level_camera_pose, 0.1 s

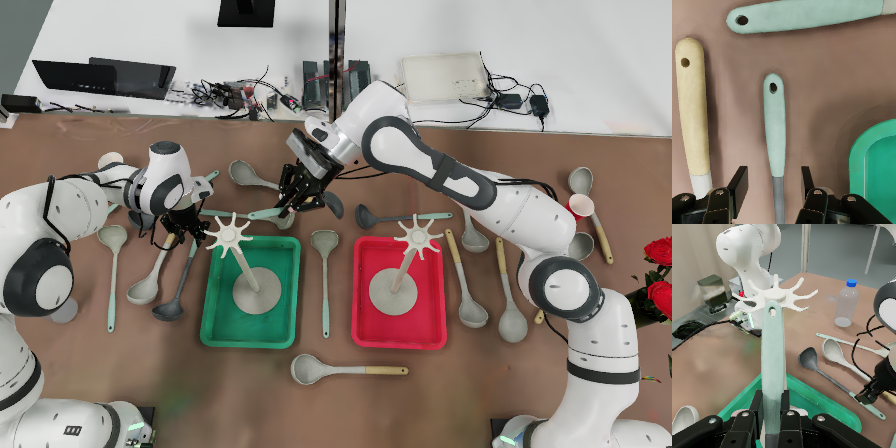R -108 884 441, -67 56 -49, -59 0 81, 18. L -413 1218 501, -6 96 -29, 98 0 -19, 48. Camera 1267, 1 91 42, 100 -2 0
R473721360433556451441500581018 L397804375494596471598500481048

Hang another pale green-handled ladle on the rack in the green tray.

R472722360434557451441501581000 L396807376494596472598500481048
